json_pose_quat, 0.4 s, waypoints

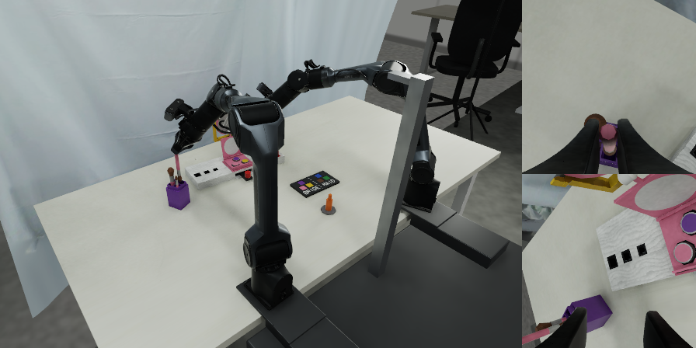R 433 43 196, 46 55 -69, -34 -61 -72, 33. L 426 289 201, 51 42 -75, 64 -77 1, 10. Camera -481 634 722, 69 -48 -54, -58 -82 0
{"right": {"position": [0.433, 0.043, 0.196], "rotation": [0.359, -0.883, 0.258, -0.158], "gripper": 0.033}, "left": {"position": [0.426, 0.289, 0.201], "rotation": [0.116, -0.879, -0.319, -0.333], "gripper": 0.010}}

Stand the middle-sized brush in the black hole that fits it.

{"right": {"position": [0.430, 0.121, 0.158], "rotation": [0.464, -0.783, 0.415, -0.006], "gripper": 0.032}, "left": {"position": [0.419, 0.287, 0.218], "rotation": [0.089, -0.880, -0.351, -0.307], "gripper": 0.000}}
